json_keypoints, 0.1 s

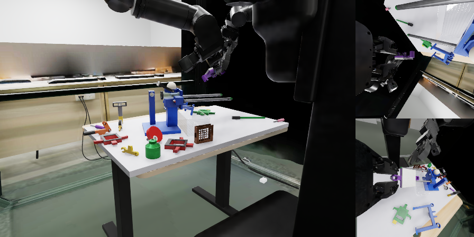R 408 -138 239, -35 56 -75, 80 -24 -56, 21. L 370 -44 272, 64 -70 -33, 59 18 79, 32. Camera -407 690 313, 79 -55 -26, -57 -82 0
{"right": {"points": [450.6, -204.6, 328.8, 392.0, -132.6, 250.1, 424.6, -142.6, 227.3]}, "left": {"points": [292.8, 39.5, 311.4, 384.9, -39.4, 292.5, 354.3, -48.6, 252.0]}}

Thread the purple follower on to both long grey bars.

{"right": {"points": [450.6, -204.6, 328.9, 400.3, -135.1, 244.4, 416.2, -140.0, 233.3]}, "left": {"points": [304.8, 25.3, 302.1, 397.1, -53.6, 283.7, 366.0, -62.9, 242.5]}}
